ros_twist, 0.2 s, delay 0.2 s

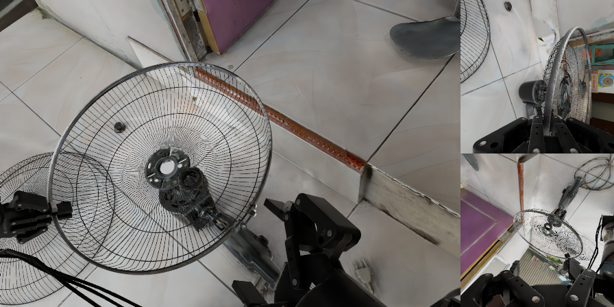R 126 77 491, 64 60 -48, -75 38 -54, 88. L 249 504 260, 47 -67 -57, 32 -46 82, 12. Camera -1 4 873, 51 25 -82, 13 -97 -21

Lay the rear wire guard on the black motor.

right_twist: {linear: {x: 0.000, y: 0.000, z: 0.000}, angular: {x: 0.00, y: 0.00, z: 0.00}}
right_gripper: {position: 0.088}
left_twist: {linear: {x: 0.018, y: 0.014, z: -0.083}, angular: {x: 0.06, y: 0.14, z: 0.00}}
left_gripper: {position: 0.000}
